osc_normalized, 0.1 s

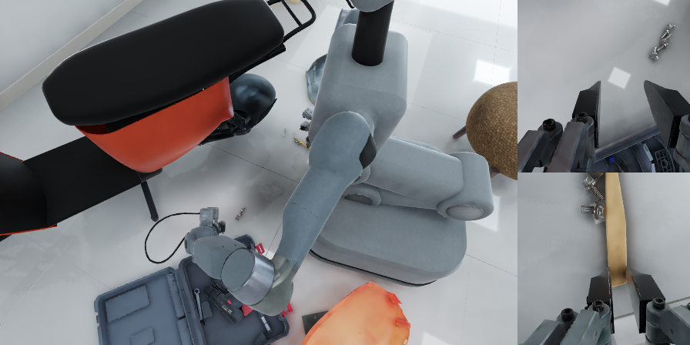R 67 -301 14, 10 -6 -99, -43 -90 1, 14. L 360 275 149, 13 -51 -85, -97 -25 0, 36. Camera 94 626 1244, 13 -49 -86, -96 -27 1

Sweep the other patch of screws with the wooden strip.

[0.048, 0.078, -0.001, -0.004, -0.003, -0.028, 1.00, 0.000, 0.000, 0.000, 0.000, 0.000, 0.000, 0.30]
